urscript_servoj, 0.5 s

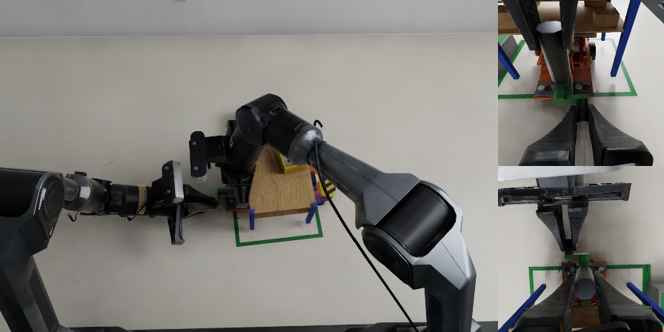R joints 41 121 -96 15 62 -60, 309 37 104, -3 27 -96, 100 9 -1, 22. L joints -6 125 -40 86 -59 -16, 281 79 35, 9 -87 -49, -99 -10 0, 13. Camera 3 3 850, 41 -1 -91, -2 -100 0
servoj([0.7190, 2.1177, -1.6731, 0.2554, 1.0823, -1.0507]) # right
rq_move(200) # right
servoj([-0.1050, 2.1770, -0.7018, 1.4963, -1.0383, -0.2770]) # left
rq_move(222) # left

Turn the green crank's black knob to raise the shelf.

servoj([0.7203, 2.1189, -1.6675, 0.2548, 1.0750, -1.0535]) # right
rq_move(255) # right
servoj([-0.0905, 2.1468, -0.7187, 1.5381, -1.0469, -0.3283]) # left
rq_move(255) # left
